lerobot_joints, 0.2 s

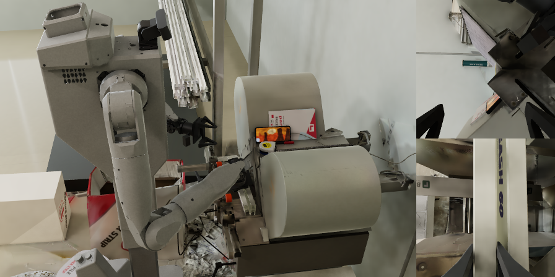R joints -3 -23 36 104 40 -29 64, 436 4 52, 18 47 -86, 98 0 20, 21. L joints -36 55 -20 -128 -60 8 -22, 347 145 238, 81 -59 3, 2 -3 -100, 80. Camera 68 -1468 1340, 13 82 -56, 99 -15 0
{"right_j1.pos": -3.5, "right_j2.pos": -22.7, "right_j3.pos": 35.6, "right_j4.pos": 104.3, "right_j5.pos": 40.2, "right_j6.pos": -28.9, "right_j7.pos": 64.3, "right_grip.pos": 23, "left_j1.pos": -35.9, "left_j2.pos": 55.1, "left_j3.pos": -20.1, "left_j4.pos": -127.8, "left_j5.pos": -59.7, "left_j6.pos": 8.3, "left_j7.pos": -21.7, "left_grip.pos": 89}

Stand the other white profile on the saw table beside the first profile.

{"right_j1.pos": -5.4, "right_j2.pos": -22.3, "right_j3.pos": 35.4, "right_j4.pos": 102.8, "right_j5.pos": 40.4, "right_j6.pos": -28.9, "right_j7.pos": 64.7, "right_grip.pos": 0, "left_j1.pos": -36.2, "left_j2.pos": 55.5, "left_j3.pos": -20.0, "left_j4.pos": -127.3, "left_j5.pos": -59.6, "left_j6.pos": 8.8, "left_j7.pos": -20.4, "left_grip.pos": 89}
